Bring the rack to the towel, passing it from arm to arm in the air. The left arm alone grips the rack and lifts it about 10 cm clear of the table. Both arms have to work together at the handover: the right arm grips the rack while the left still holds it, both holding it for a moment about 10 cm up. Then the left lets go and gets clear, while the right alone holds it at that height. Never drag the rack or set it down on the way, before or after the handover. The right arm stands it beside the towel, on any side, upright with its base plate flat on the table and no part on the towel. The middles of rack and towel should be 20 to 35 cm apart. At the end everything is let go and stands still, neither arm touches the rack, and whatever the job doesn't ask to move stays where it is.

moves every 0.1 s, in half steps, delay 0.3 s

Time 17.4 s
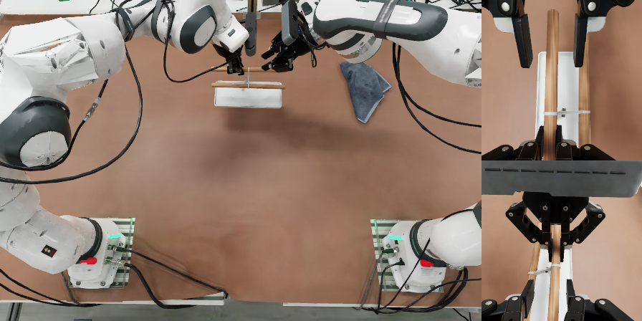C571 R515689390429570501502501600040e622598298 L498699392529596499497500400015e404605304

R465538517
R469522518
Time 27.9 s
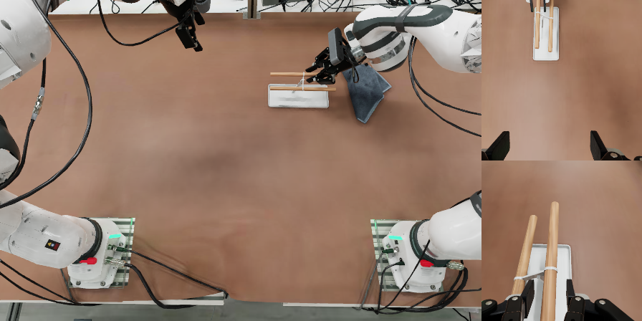C571 R559728406429571503502498600040e633608315 L471664393529596499497500400088e391594290

R591368486498500499530
R594348479497500497519
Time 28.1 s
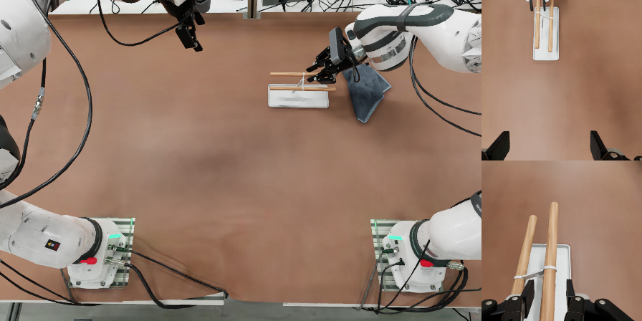C571 R561725407429570503502498600040e634607314 L471664393529596499497500400088e391594290

R574368474496500493536
R555398470496500491524
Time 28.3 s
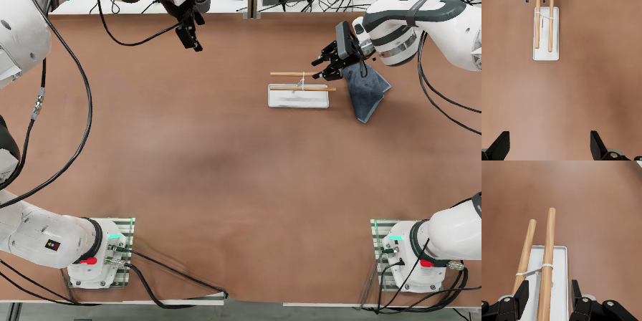C571 R566717409427568503502498600052e635604310 L471664393529596499497500400088e391594290

R532450470496500491518
R520490472494500491507
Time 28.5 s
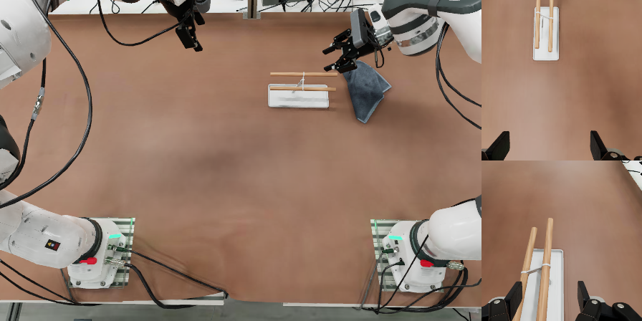C571 R573704409426567504503497600070e637599304 L471664393529596499497500400088e391594290

R515516478494500491500
R516522482492500492500
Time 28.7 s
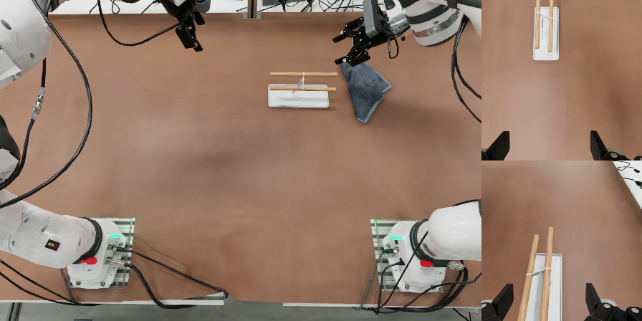C571 R575695408426568505503496600089e637597300 L471664393529596499497500400088e391594290

R515520486494500491500
R514516488494500491500
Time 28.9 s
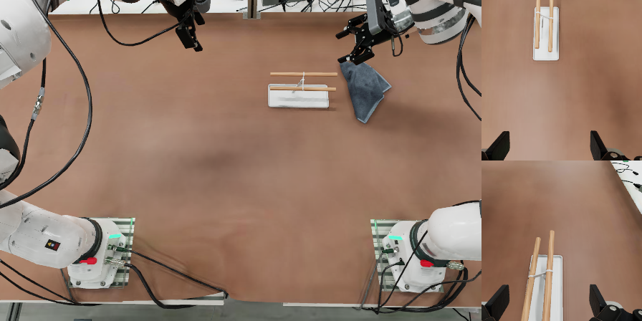C571 R575695407427568505503496600088e637596298 L471664393529596499497500400088e391594290

R512510491496500493500
R507506494
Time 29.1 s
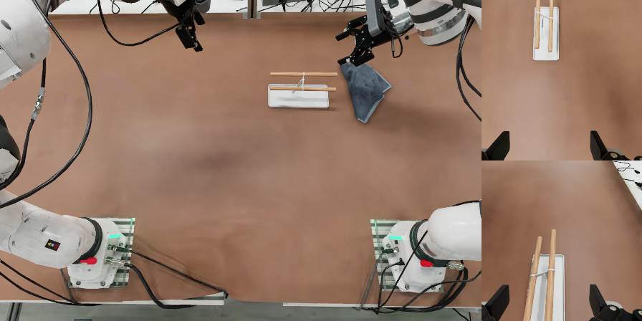C571 R575696406427568504503497600088e637596298 L471664393529596499497500400088e391594290

R503502497
hold
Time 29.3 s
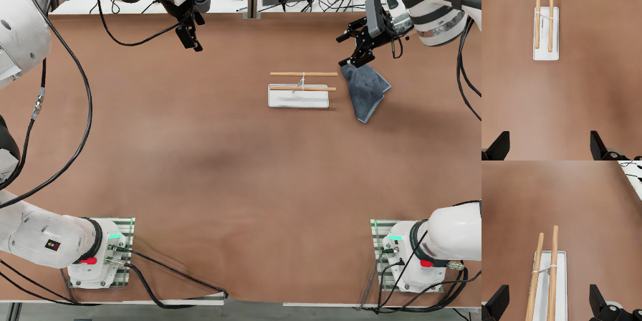C571 R576697406429570503502498600088e637596298 L471664393529596499497500400088e391594290

hold
hold
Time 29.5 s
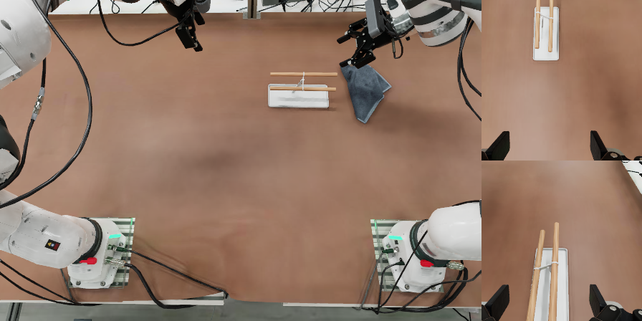C571 R577698405429571503502499600088e638596298 L471664393529596499497500400088e391594290

hold
hold
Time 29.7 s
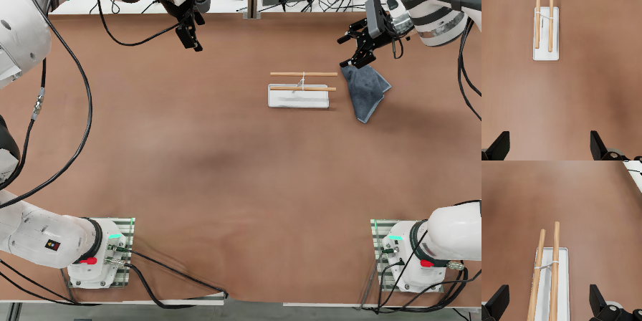C571 R577698405429571502502499600088e638596298 L471664393529596499497500400088e391594290

hold
hold
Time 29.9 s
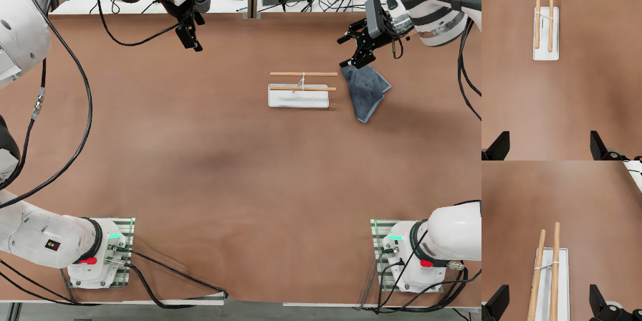C571 R577698405429571502502499600088e638596298 L471664393529596499497500400088e391594290

hold
hold
